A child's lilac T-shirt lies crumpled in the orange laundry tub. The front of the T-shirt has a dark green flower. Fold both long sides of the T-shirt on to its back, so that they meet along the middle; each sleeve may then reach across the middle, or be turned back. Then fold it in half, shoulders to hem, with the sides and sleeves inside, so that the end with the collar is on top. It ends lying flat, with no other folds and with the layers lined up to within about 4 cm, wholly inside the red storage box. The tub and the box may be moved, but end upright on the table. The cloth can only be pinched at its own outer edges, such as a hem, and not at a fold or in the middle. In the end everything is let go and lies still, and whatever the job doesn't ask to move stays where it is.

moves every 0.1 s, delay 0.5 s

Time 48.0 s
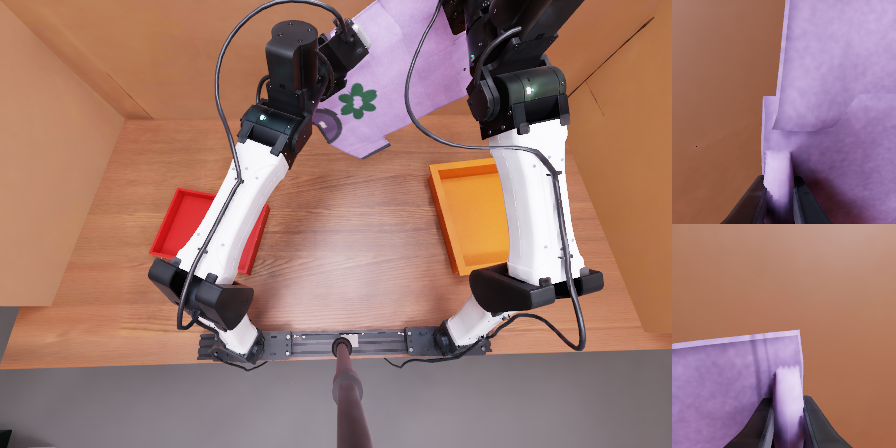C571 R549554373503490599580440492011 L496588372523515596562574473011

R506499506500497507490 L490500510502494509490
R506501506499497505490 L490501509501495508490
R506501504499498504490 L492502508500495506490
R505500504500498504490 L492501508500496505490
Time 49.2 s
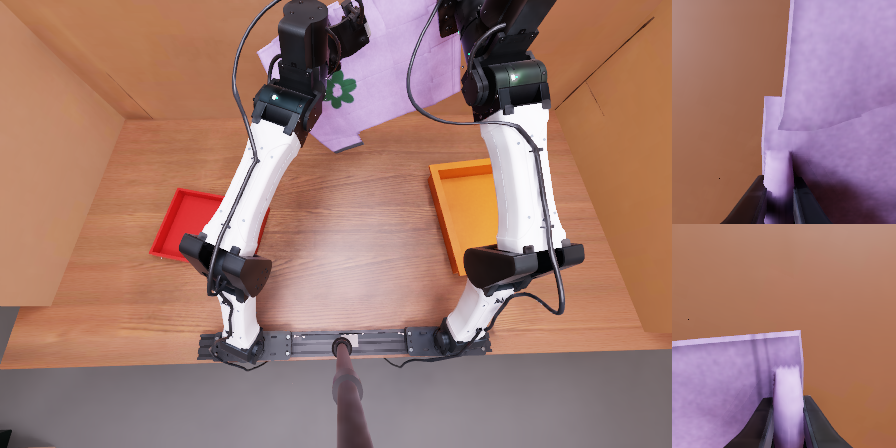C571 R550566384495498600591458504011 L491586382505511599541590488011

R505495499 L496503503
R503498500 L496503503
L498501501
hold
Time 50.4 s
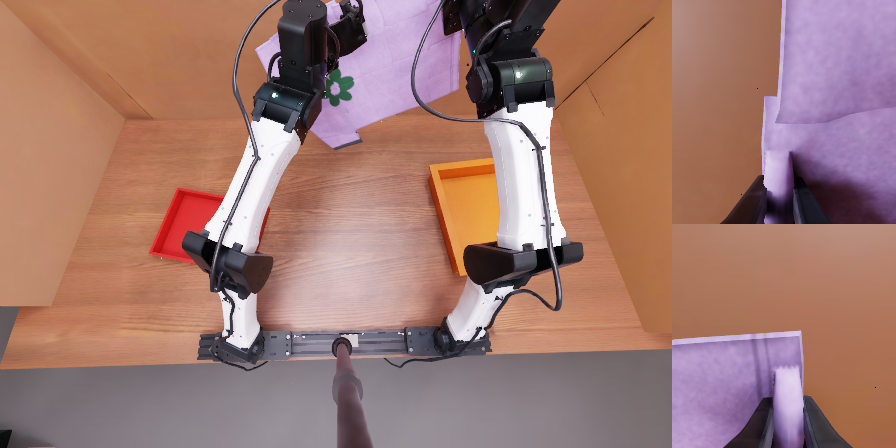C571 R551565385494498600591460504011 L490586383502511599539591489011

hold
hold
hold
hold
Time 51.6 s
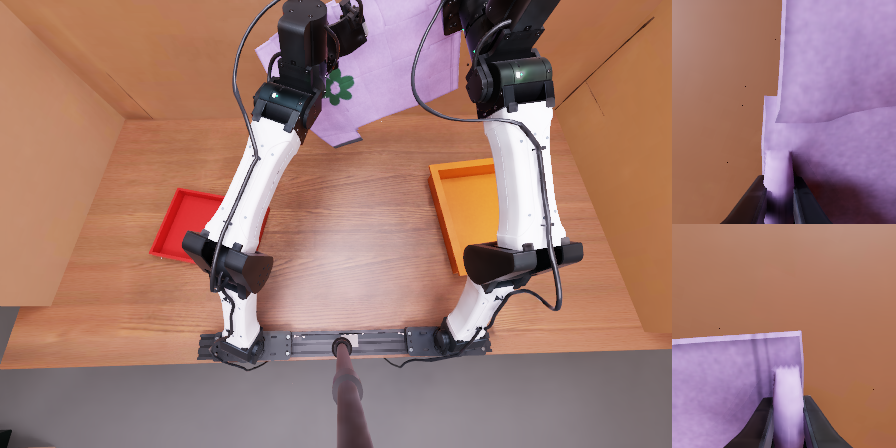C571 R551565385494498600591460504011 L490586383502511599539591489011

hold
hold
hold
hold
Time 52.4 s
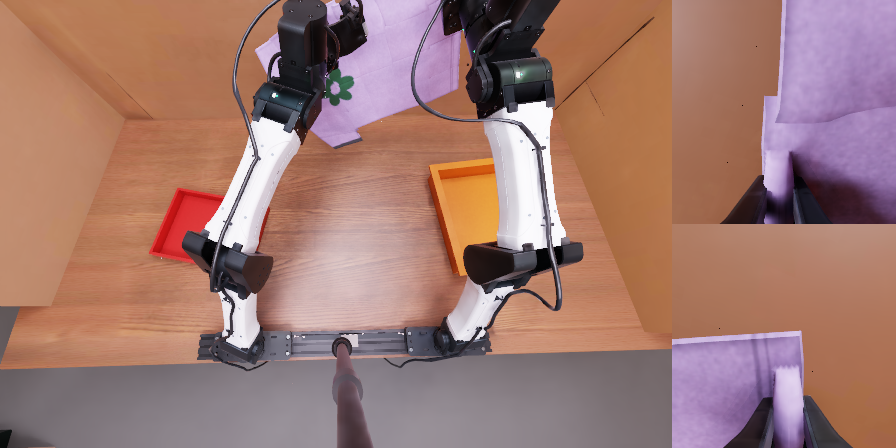C571 R551565385494498600591460504011 L490586383502511599539591489011

hold
hold
hold
hold
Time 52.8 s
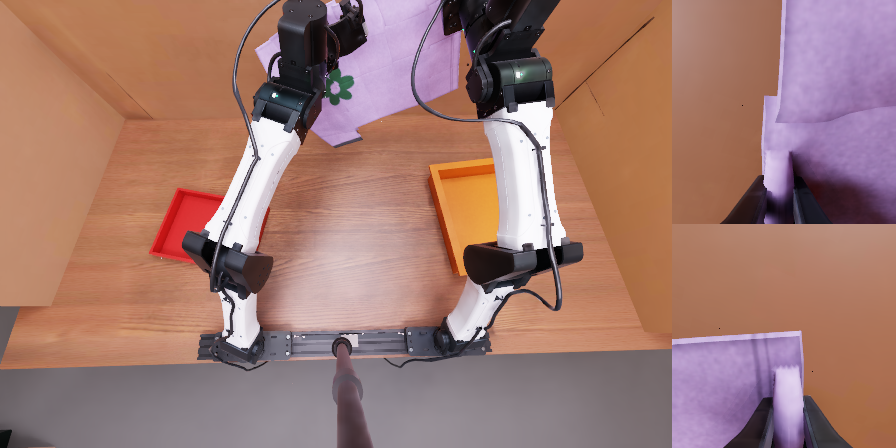C571 R551565385494498600591460504011 L490586383502511599539591489011

hold
hold
hold
hold
hold
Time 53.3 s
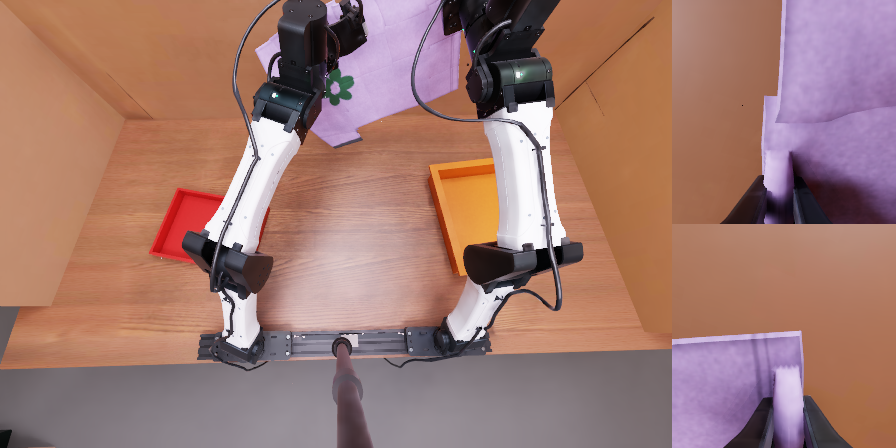C571 R551565385494498600591460504011 L490586383502511599539591489011

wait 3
R503511490500500502490 L502508490494502502490
R506523481499501503490 L503515481488505503490
R506522479497501503490 L503510480490505502490
R507514471498501505490 L504502474490506501490
R508511465501501506490 L506502467488507501490
R507508469501501505490 L505497472491507499490
R508513470500501506490 L509493473493507498490
R509520470500501507490 L511495470492507499490
R509521473499501506490 L511494471493507499490
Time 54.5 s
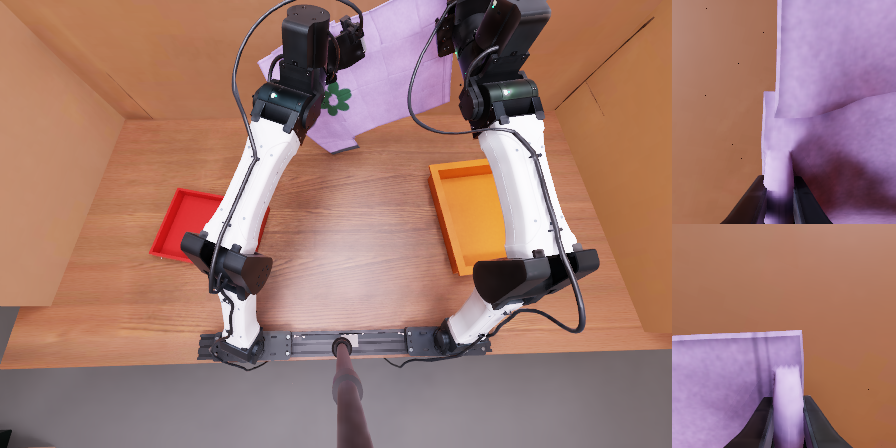C571 R552575383495502600592461506011 L489594380503526597533591475011

R508522473500501507490 L511495471493506500490
R507524471501500508490 L510497470493506500490
R507527471500500508490 L510498471493505500490
R507529471500500508490 L510500471493505501490
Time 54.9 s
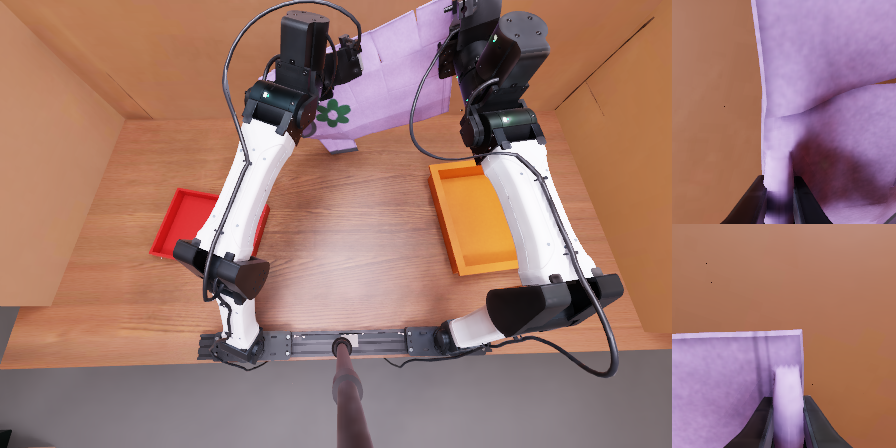C571 R554581375495501600594465505011 L489601373505542590528586458011

R507531471500500508490 L510504471492504502490
R506532471500500508490 L510504471492504502490
R506533471500500508490 L510504471492503502490
R506534471500499509490 L509503471492503502490
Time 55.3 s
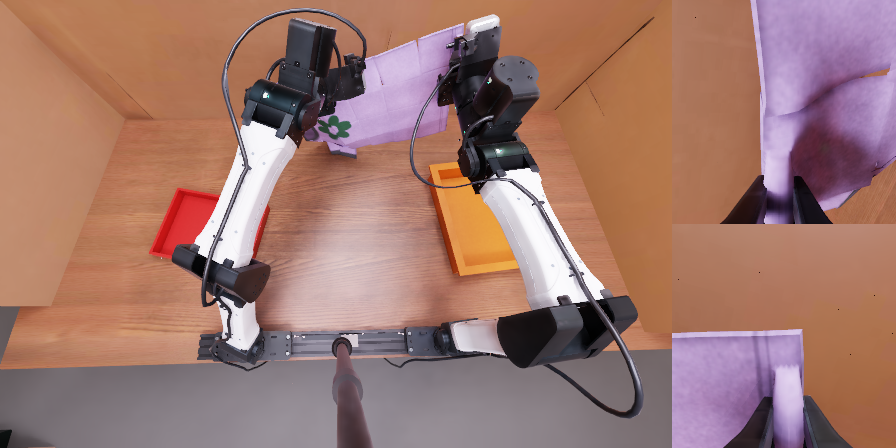C571 R556591368496502600595471505011 L491606366507555583522581445011

R506534472500499509490 L508503473493503502490
R506534472500499508490 L508506474493502502490
R505535471500499508490 L508509473492502502490
R504535471499499508490 L507511472491502503490
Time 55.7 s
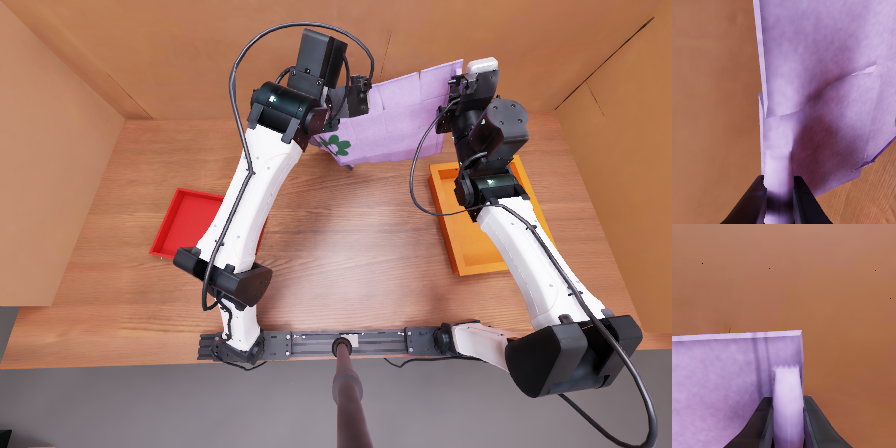C571 R559601360497502600597477503011 L493613357506566575515573434011

R503535470499499507490 L505515471491501503490
R503535469500499507490 L505518470491501502490
R503535470500499506490 L504520468491501502490
R502535468499499505490 L503519466492500502490
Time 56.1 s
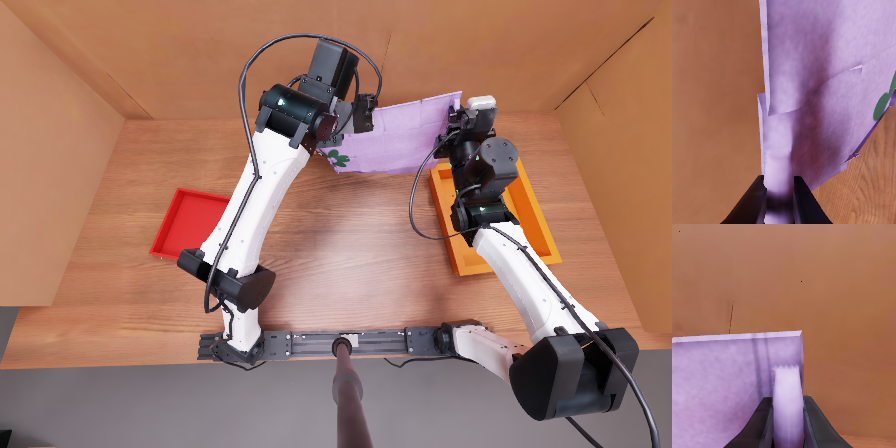C571 R562613352497501600599485503011 L495618350505575566510566425011

R501536467499499504490 L502520464492500501490
R501533467500499504490 L502519465493500501490
R501534467499499504490 L502521466494500500490
R500536467498499504490 L503522466494499500490
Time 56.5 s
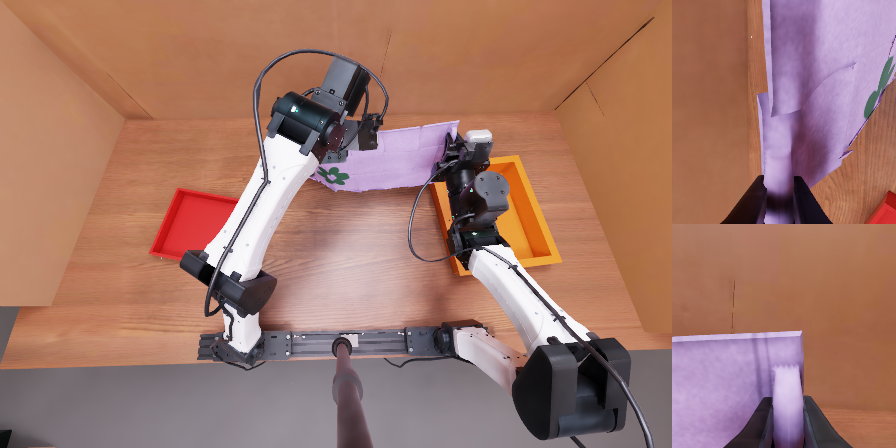C571 R563624344497501600600491503011 L497624342502582557505557418011

R500534468498499503490 L502522467494499500490
R499535469495499503490 L503524466495499500490
R499536468493499502490 L502526465495499499490
R499530472493499502490 L502522469496499499490
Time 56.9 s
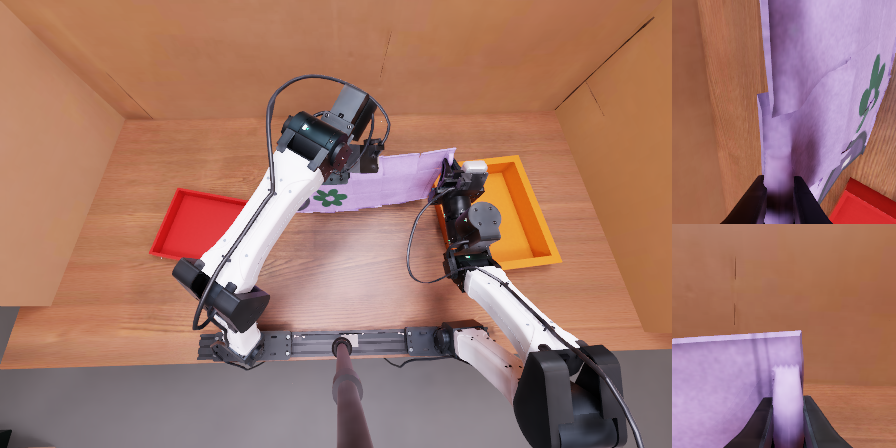C571 R564634335497501600600495503011 L497633332500587549503549413011

R499533473489499502490 L501523469
R498535473486499501490 L501526468
R498528477489499501490 L500523470
R498526478489499501490 L499523471
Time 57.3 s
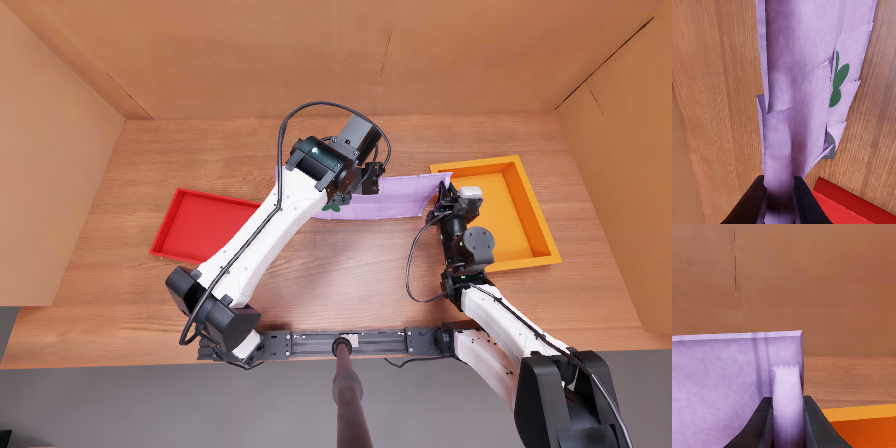C571 R565645326497504600600497503011 L498641323498590543502543410011

R497530478487499501490 L498523473
R496529478487499501490 L497523473
R496519485492499501490 L496514481
R497517487494499501490 L496512484
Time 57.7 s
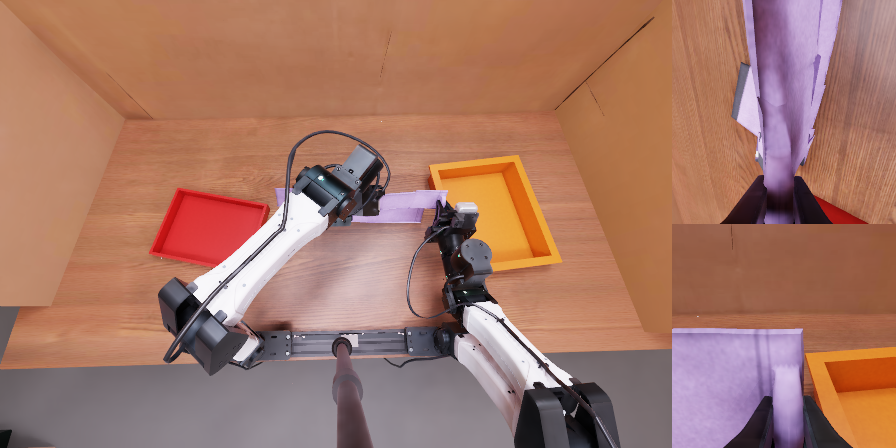C571 R566655318498518598600498503011 L499650314498592540502540408011

R497518487493499500490 L497511485
R497519487493499500490 L497512484
R497516489494499500490 L497511485
R497515490495499500490 L496509487
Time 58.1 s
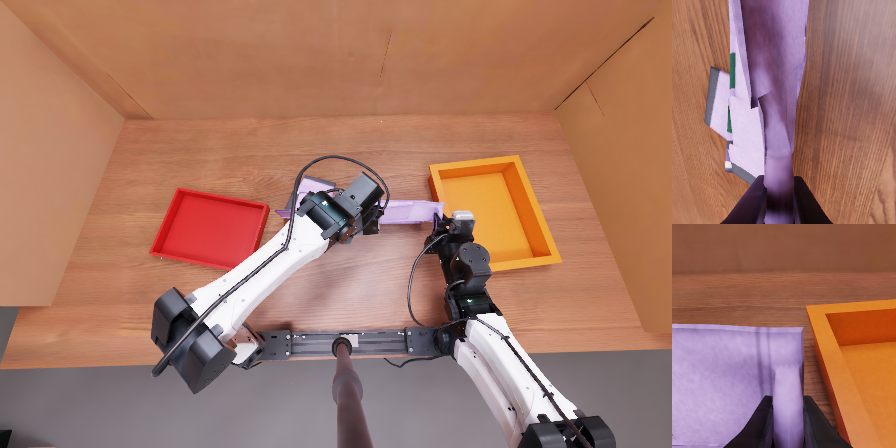C571 R566662313497532595600499503011 L500657307499592540502540408011

R497513491496499500490 L496507488
R497512491496499501490 L497507489
R497513490496499501490 L497507489
R497513491496499500490 L497508488
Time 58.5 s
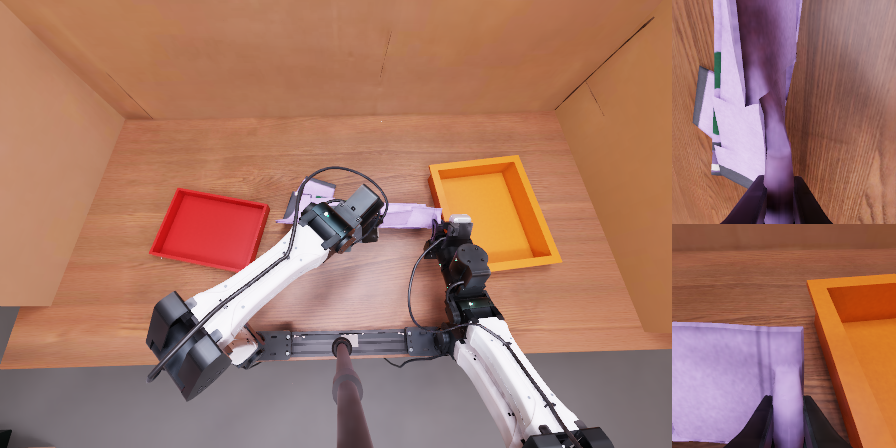C571 R566666310497539592600499503011 L500660303499592540502540408011

R496511492497499500490 L497507490
R496510493 L496504492
R497508494 L496503493
R498508495 L496502493
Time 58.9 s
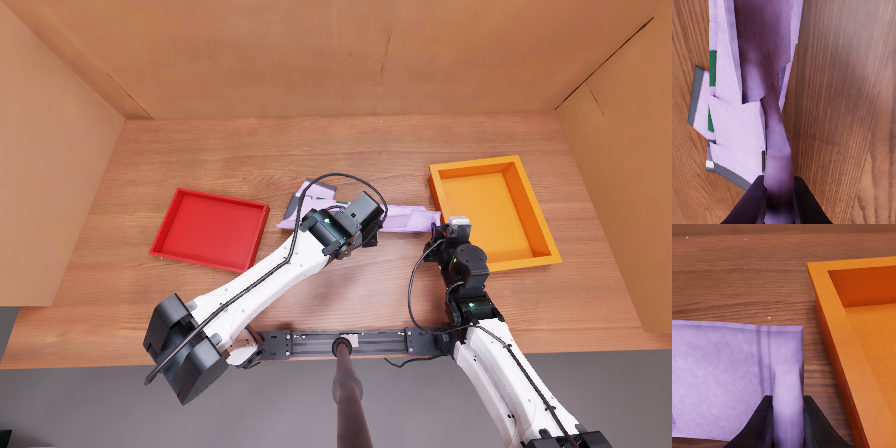C571 R566669308498543590600499503011 L500662301499592540503540408011

R498508495 L497502494
R498508495 L497502494
R499507495 L498502495
R501505497 L498501497
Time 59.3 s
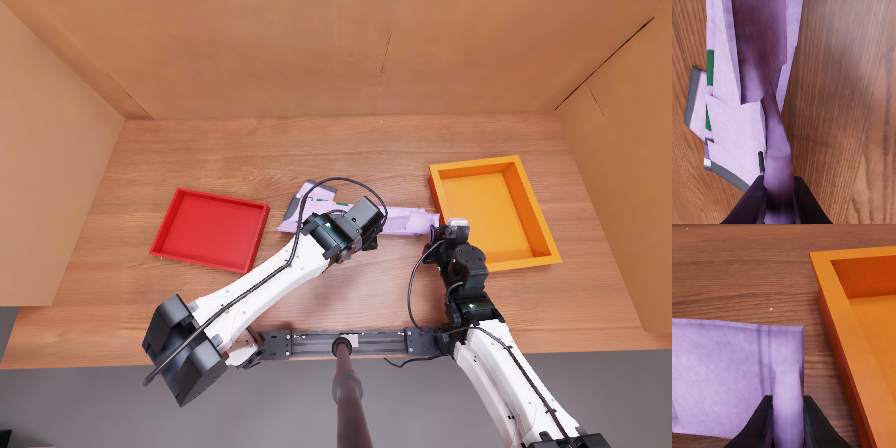C571 R566670307497545589600500504011 L500664300498592540503540408011

R501503498
R501502499
hold
hold
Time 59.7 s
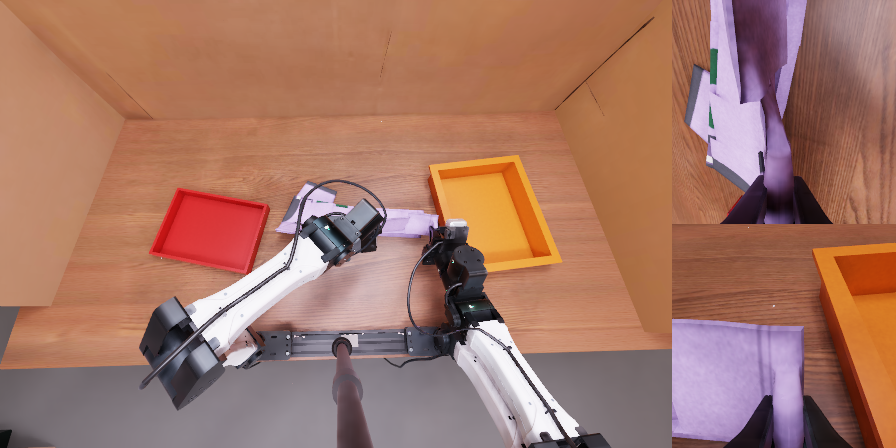C571 R565671307496546589600500504011 L499664299498592540503540409011

hold
hold
R499491512507500500490 L499492514
R497482523514500501490 L498484527
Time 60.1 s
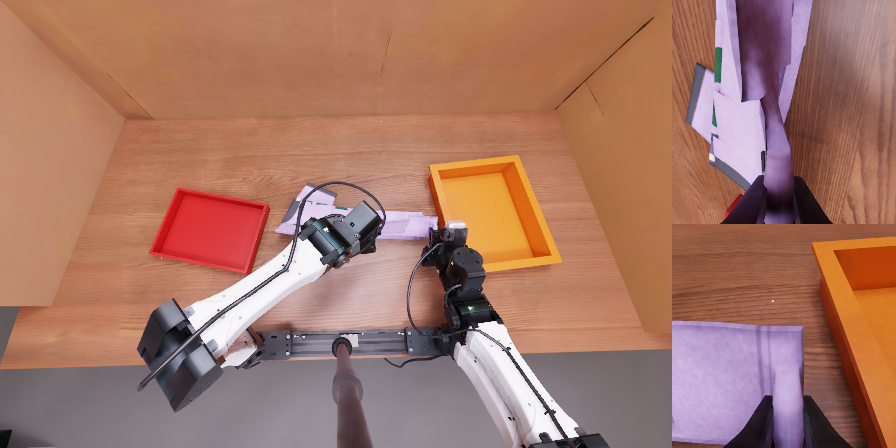C571 R565672306497546589600500504011 L499664299498591540503540409011

R497481528515500500490 L499477539
R497489527512500499490 L498479544
R498496518507500499490 L499490530497503502490
R498498520506500498490 L500493530497504501490
R498490528509500498490 L500492535497504501490
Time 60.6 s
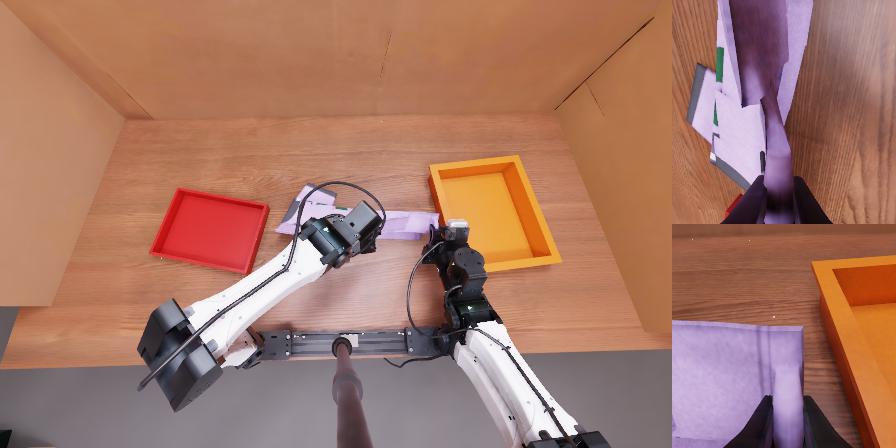C571 R565667309496538593600500504011 L499663300498591541504541409011

R498494523505499498490 L500494530498503500490
R498492530505499498490 L500497533498503501490
R498486538508499499490 L500499537498503501490
R497489534506499498490 L500500533498503500490
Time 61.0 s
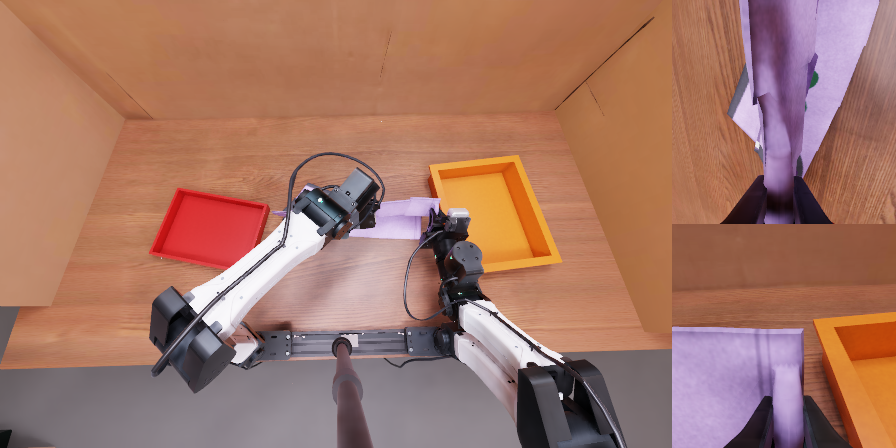C571 R564662318497523597600501503011 L498656311498590543505543410011

R498492534504499498490 L498502533498503501490
R499490538506499499490 L500501537498503500490
R500489534506499499490 L500502533499503500490
R500491535505499499490 L498504535498502500490
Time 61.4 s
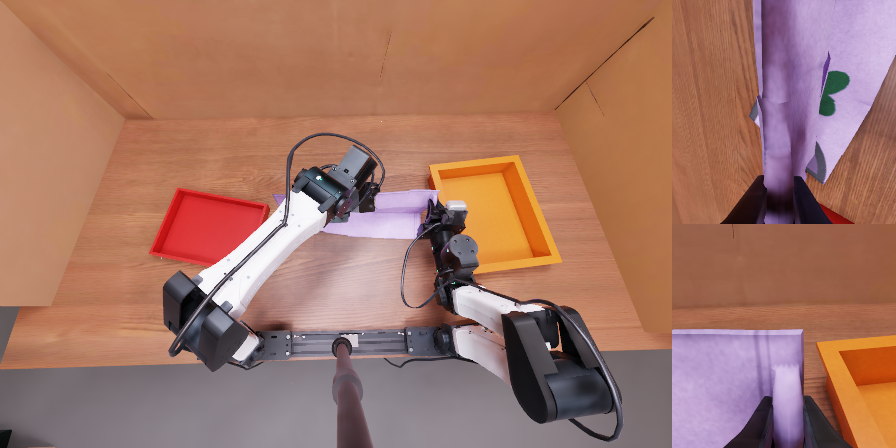C571 R563661325497516599600501503011 L498652321498590543504543410011

R500490539506499499490 L499502538498503500490
R500490534505499499490 L499502534
R500491534505498498490 L498503534499503500490
R500489537506498498490 L499502537499503500490
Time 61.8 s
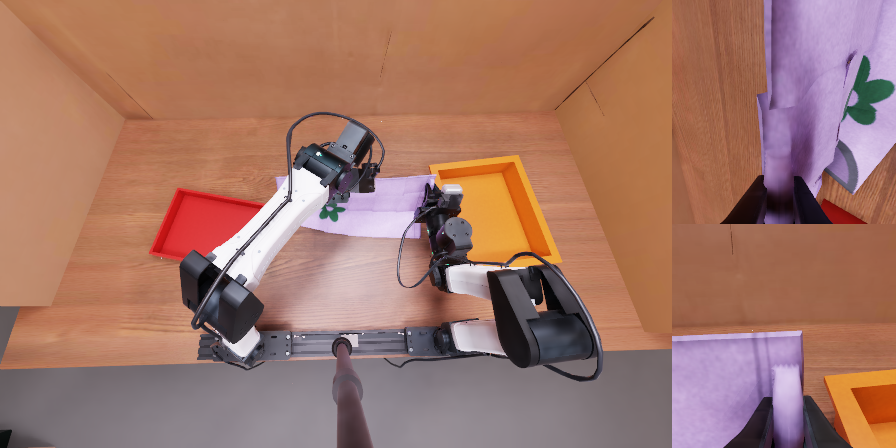C571 R563660335497512599600501503011 L498651332498590544504544410011

R500487534506498498490 L499497534
R500483525505498499490 L497496526
R501480506504498499490 L498494506
R502481491503499499490 L500492492
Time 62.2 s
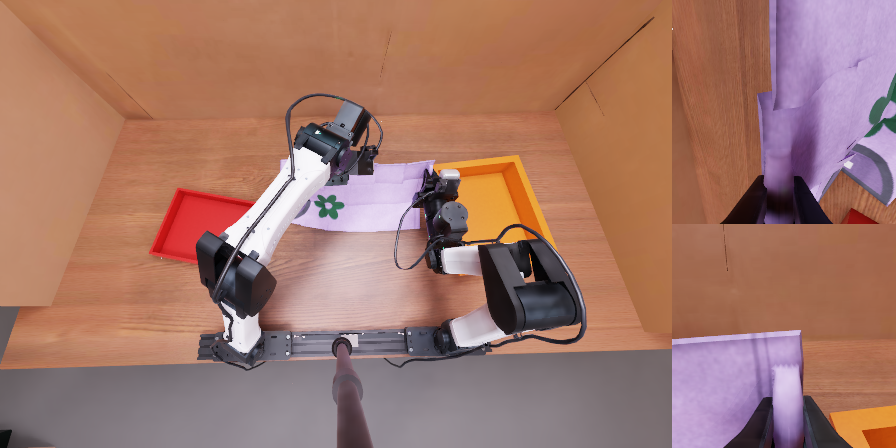C571 R562659345498508600600501502011 L497650342498589545504545411011

R502482475504499499490 L500497475497502500490
R502485464503499499490 L499495462496501499490
R501491474502498499490 L502491471
R500493473502498499490 L504491471500501497490
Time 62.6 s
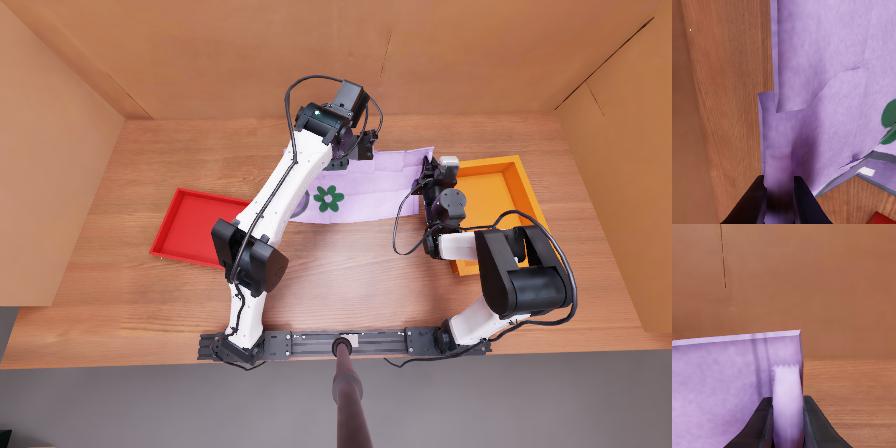C571 R562656353498505600600500502011 L497648350497589545503545411011

R500495468502498499490 L503497467499500497490
R499495473 L502500471
R499495473500499499490 L503500470
R499499469498499499490 L502502467499499498490
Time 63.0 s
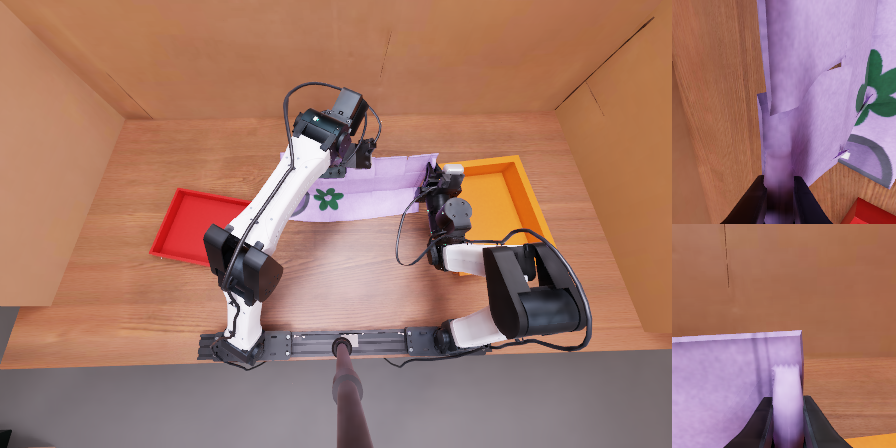C571 R563654345498504600600500502011 L496648342496591541502541409011

R499499475 L500503472
R500502476495499499490 L501503472
R500509473489499499490 L500508469
R499502478493499499490 L500507474
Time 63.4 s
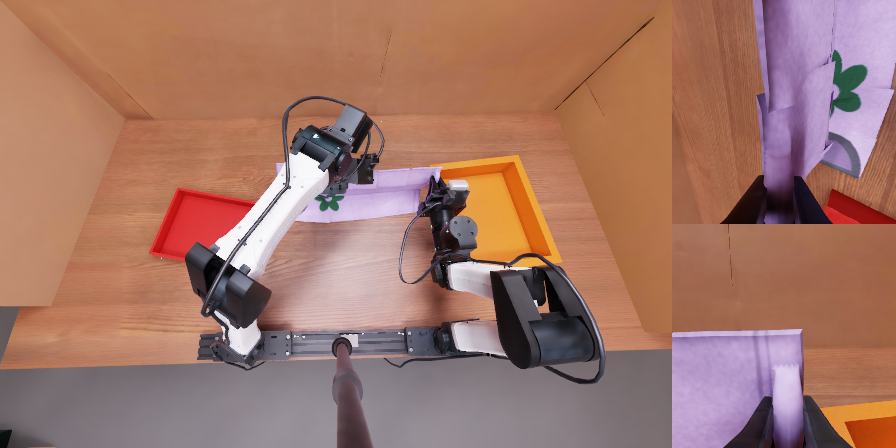C571 R564654335497504600600500503011 L497647332498591541501541409011

R498499480495500500490 L500509474
R499511477489500500490 L500513472
R500508481492500500490 L499512476
R501505484494500501490 L500512479
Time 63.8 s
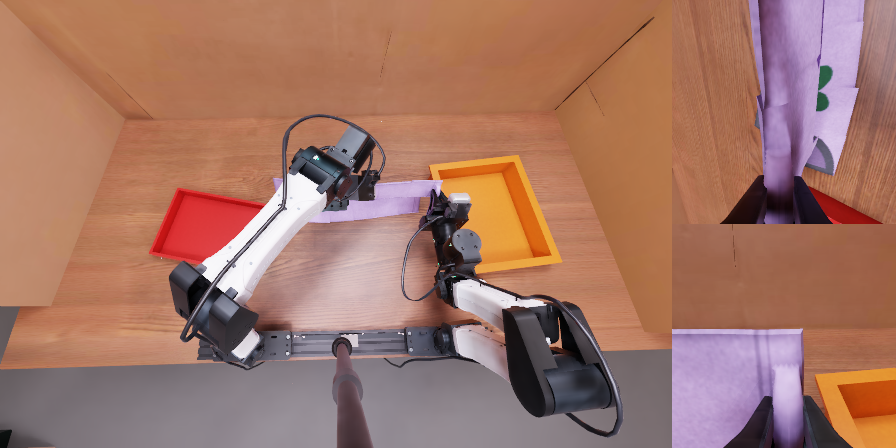C571 R564657326497513599600500503011 L497649322498592540501540408011

R500512485492500501490 L500514482
R499514484491500501490 L499517479
R499506491496500501490 L499510486
R499506492496500500490 L499508490
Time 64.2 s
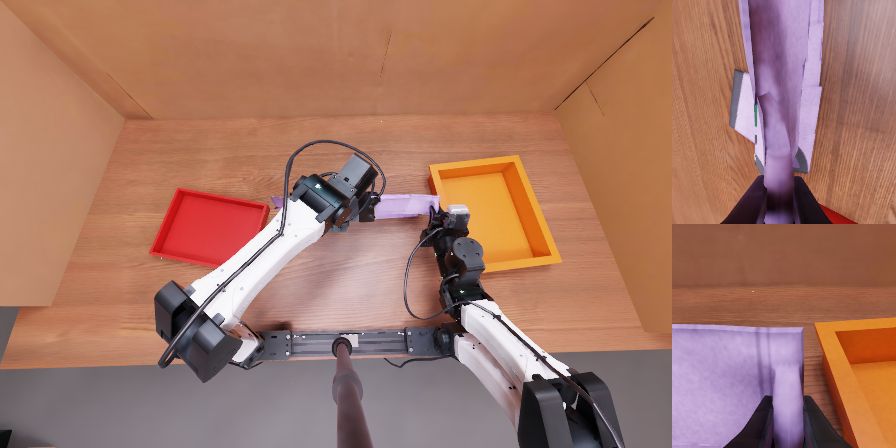C571 R564661317497527596600499504011 L498653312498592540501540408011

R500509492495500500490 L500508492
R500509492495500500490 L500509491
R500507494497500500490 L500508492
R499507495497500500490 L499506493
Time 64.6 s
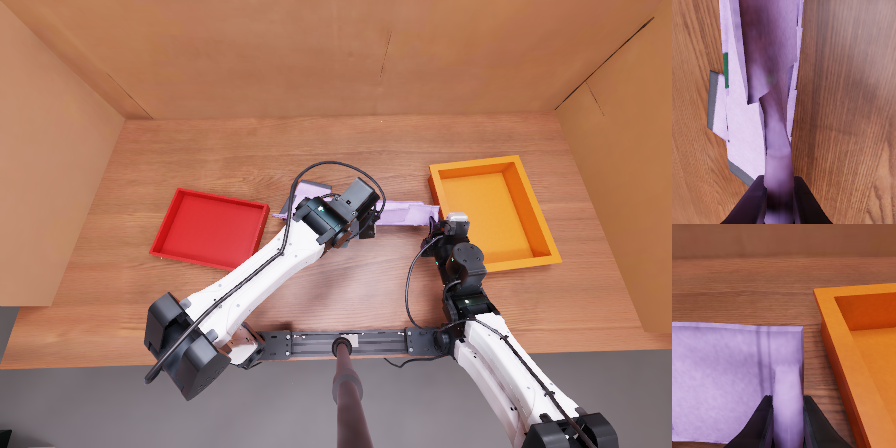C571 R564665311497536593600499504011 L498658305498592540501540408011

R499506496 L499504495
R499507495497500500490 L500504495
R500507495496500500490 L500505495
R500507495496500500490 L500506494
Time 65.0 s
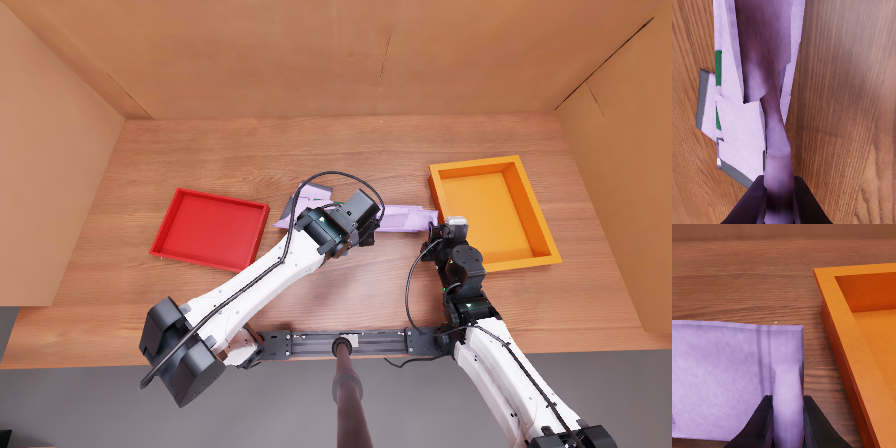C571 R564668309497541591600499504011 L498661302498592540502540408011

R500504497 L500504496
L500501499
hold
hold
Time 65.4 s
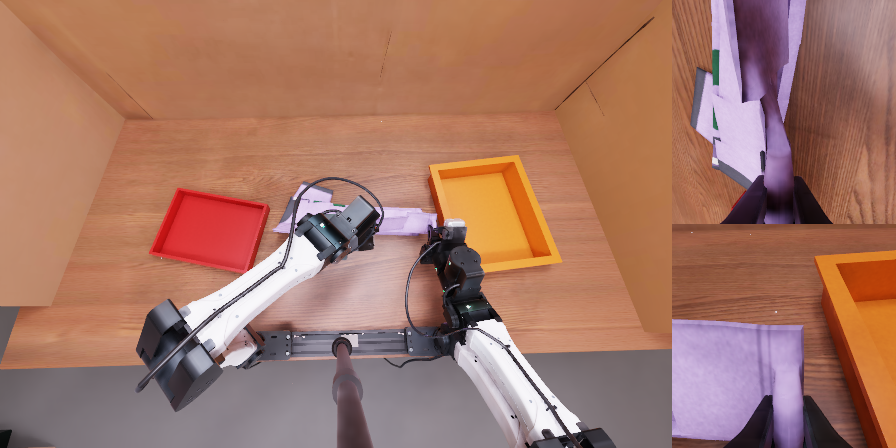C571 R564670307497544590600499504011 L498663300498592540502540408011

hold
hold
hold
hold
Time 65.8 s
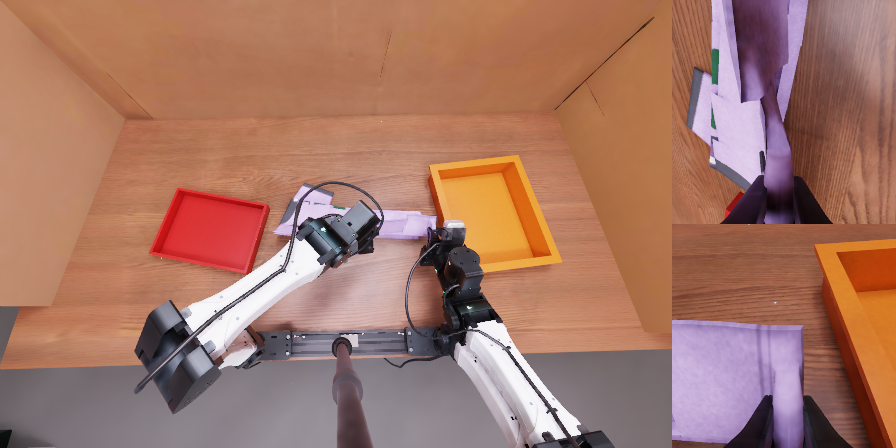C571 R564671306497546589600499504011 L498664298498592540502540408011

R498478507503499498490 L499484508506499498490
R497456515506499496490 L498469517512498495490
R496432527512498494490 L498456525517497493490
R495417534516498492490 L497450530518496493490
R496423534513498491490 L495449537518496494490
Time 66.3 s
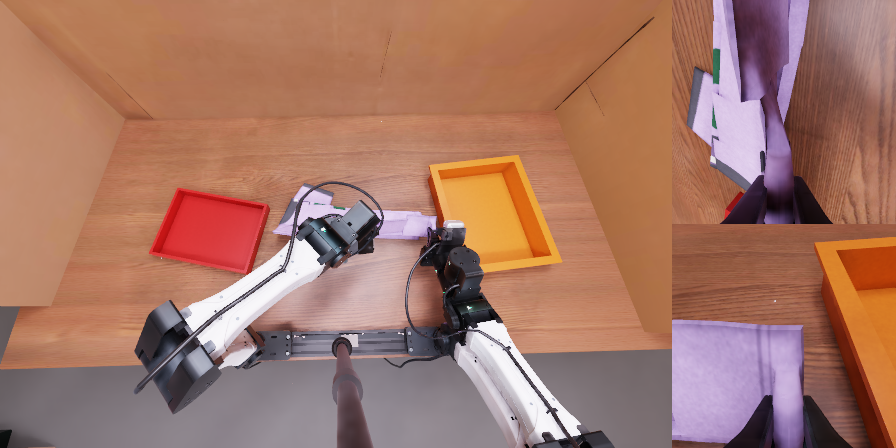C571 R564672306497547588600499504011 L498664298498592540502540408011

R496429535511498490490 L493450540519496495490
R496431537510498490490 L493450542518497496490
R495431538511498490490 L492451541518497497490
R494431540511498490490 L492451544518497497490
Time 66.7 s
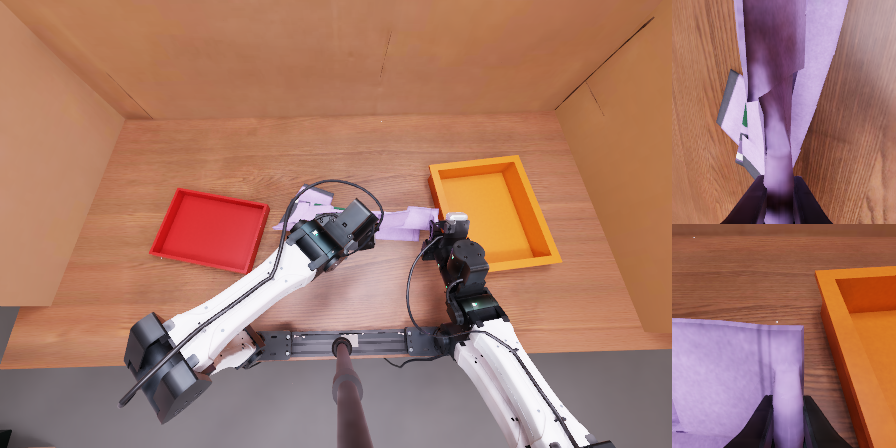C571 R563661310497543590600497505011 L498656302503586550507550414011

R494432540511498491490 L491453544517498497490
R494432542511498491490 L490455547515498498490
R494434544511498491490 L491459549514498498490
R494437545510498491490 L493464552513498499490
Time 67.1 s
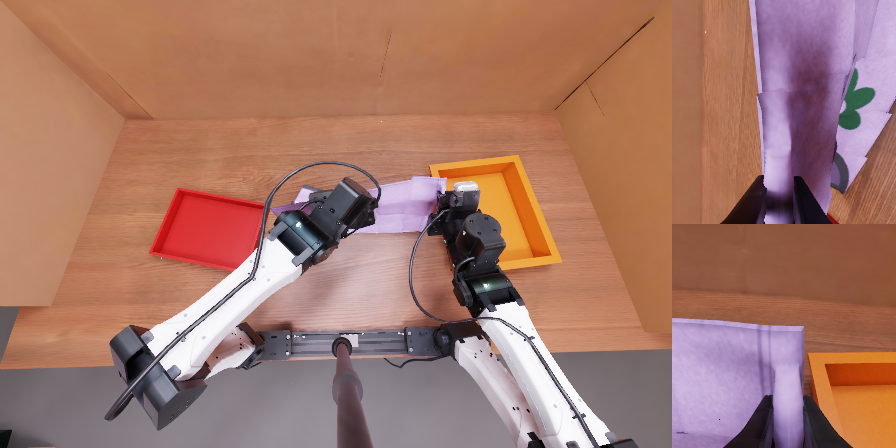C571 R562640321498534594599488506011 L498642314506575566516565426011

R494439546510499491490 L494468552512499499490
R494439546510498491490 L495468552512499499490
R494439547510498492490 L496467552512500498490
R495446542508499492490 L497471548511501498490
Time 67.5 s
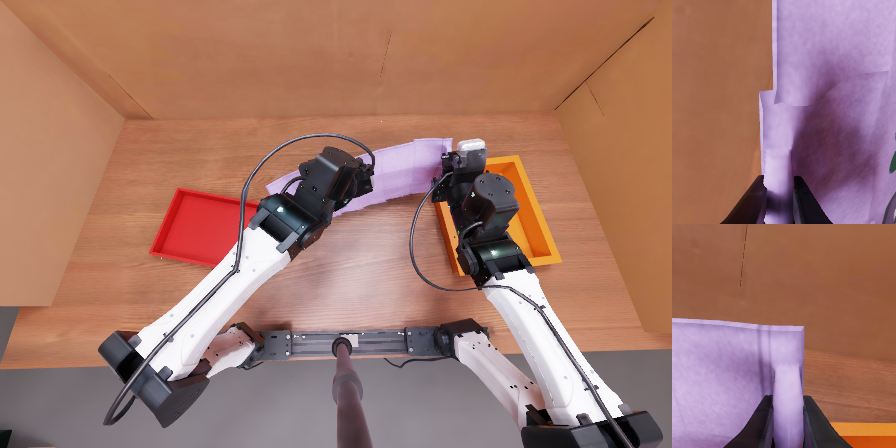C571 R559621334498525597598480507011 L495626328508559580525577441011

R495453537508498493490 L497476543509501499490
R496458534507498494490 L498480540508501499490
R498469523505499495490 L499487529505502500490
R499469524506499496490 L498487530505501500490
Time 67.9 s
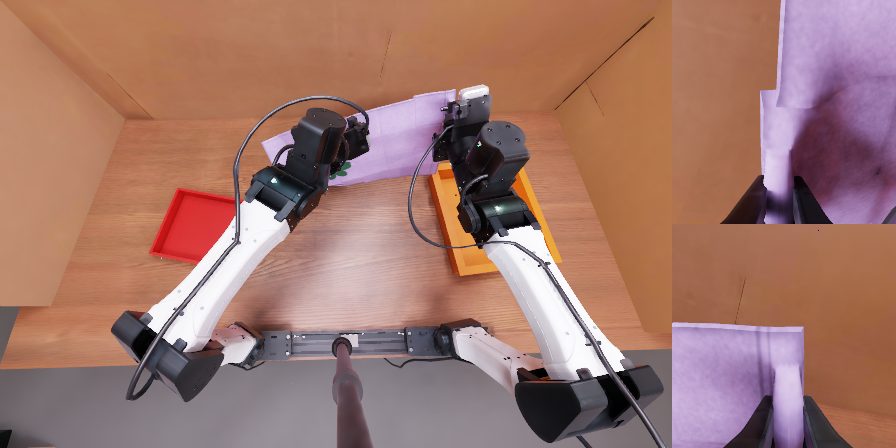C571 R556604350498517599596473507011 L493614345506545589531584456011

R498466528506499496490 L498484534506501499490
R497462535507498495490 L497480541508501499490
R499472525505499496490 L497489531505501500490
R500475524505499496490 L497491531504502500490
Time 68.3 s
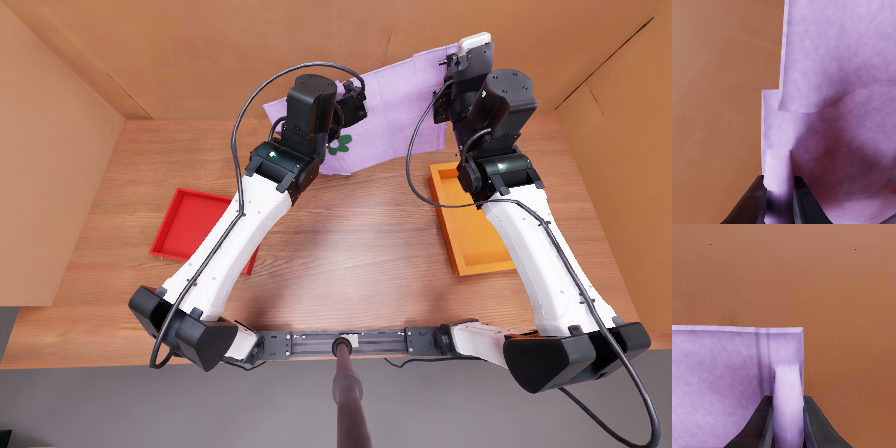C571 R554592362498511599594467506011 L491606357505534594535587466011

R500476526505499497490 L498491532504502500490
R500474528505499497490 L497490535504501500490
R500481523504499497490 L497495529503501500490
R501484519504499497490 L498499525
